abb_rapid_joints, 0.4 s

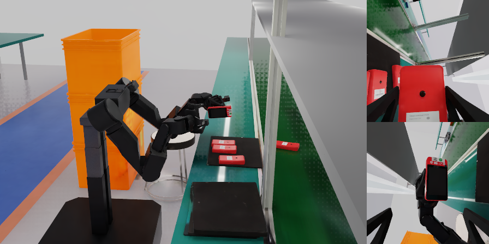R joints -32 -14 1 -127 -62 -59 70, 554 -33 191, 62 78 6, 14 -4 -99, 100. L joints 45 -17 -14 103 106 45 -43, 658 81 179, 58 -81 -7, -16 -19 97, 60. Torso joints 180. Base. Camera 584 -1814 803, -7 94 -34, 100 7 0
T_ROB_R: MoveAbsJ [-32.1,-13.7,0.7,-126.8,-61.7,-58.6,70.1], vmax, fine, tool0;
T_ROB_R: g_MoveTo 99.5;
T_ROB_L: MoveAbsJ [44.6,-17.5,-14.2,103.0,105.9,45.1,-42.7], vmax, fine, tool0;
T_ROB_L: g_MoveTo 60.5;
Set_torso [180.0];
Set_base [0.0,0.0,0.0];

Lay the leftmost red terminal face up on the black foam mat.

T_ROB_R: MoveAbsJ [-31.6,-13.2,2.8,-126.6,-69.2,-58.5,62.4], vmax, fine, tool0;
T_ROB_R: g_MoveTo 98.6;
T_ROB_L: MoveAbsJ [43.3,-12.1,-11.2,104.1,106.7,47.9,-39.2], vmax, fine, tool0;
T_ROB_L: g_MoveTo 20.0;
Set_base [0.0,0.0,-0.1];
